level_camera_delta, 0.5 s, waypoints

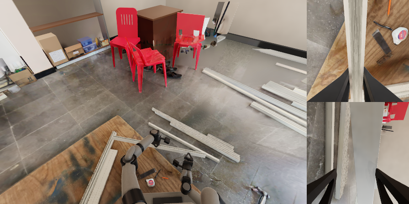R 248 1113 470, 25 31 92, 9 -95 30, 64. L -3 1102 567, -1 99 -14, -23 -14 -96, 18. Camera 1340, -2 71 70, 100 3 0

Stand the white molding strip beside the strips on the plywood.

R662580522442522522506 L379553424511436502482
